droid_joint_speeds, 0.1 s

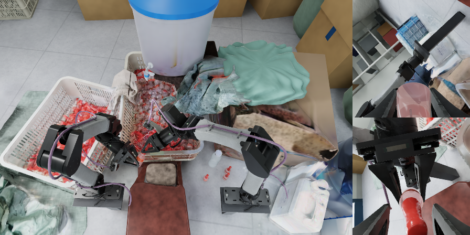R joints 57 102 72 -19 -47 24, 140 112 542, -37 78 -51, 59 -22 -77, 41. L joints -14 88 42 -79 61 -104, 96 149 497, -48 -79 -39, 68 -5 -73, 29. Camera -164 -1 1324, 50 0 -86, 3 -100 2

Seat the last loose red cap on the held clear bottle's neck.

[-0.04, 0.56, 0.98, -1.39, -0.16, -1.06, 0.53, 0.00, 0.00, 0.00, 0.00, 0.00, 0.00, 1.00]
